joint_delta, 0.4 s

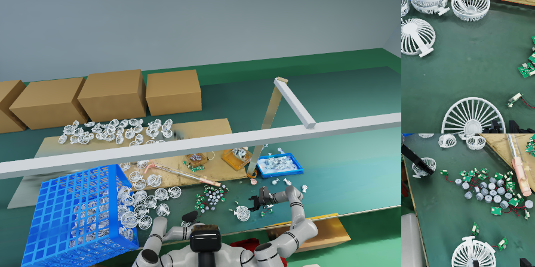R joints 25 76 -103 -43 -77 -79 79, 353 -316 147, 16 56 -82, 96 -28 0, 61. L joints -48 -123 159 84 -16 -90 -116, 278 74 37, 41 15 -90, 34 -94 0, 18. Camera -86 5 1393, 66 -1 -75, -4 -100 -3

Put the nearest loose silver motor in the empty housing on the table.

R500500500500500500500501 L486532479570473467534501
